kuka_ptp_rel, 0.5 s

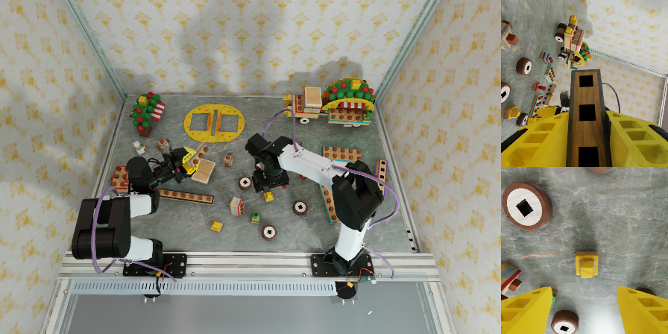R joints 43 104 79 -61 0 27, 250 -69 83, 4 3 -100, 29 -96 -2, 58. L joints 7 81 18 60 58 -108, 312 182 179, 58 -81 -3, 31 18 93, 31. Camera -165 3 954, 49 -1 -87, 0 -100 1

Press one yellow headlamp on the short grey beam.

R: PTP_REL {A1 0.04, A2 -0.16, A3 -0.22, A4 0.00, A5 -0.10, A6 -0.24}
L: GRIP(0.0)
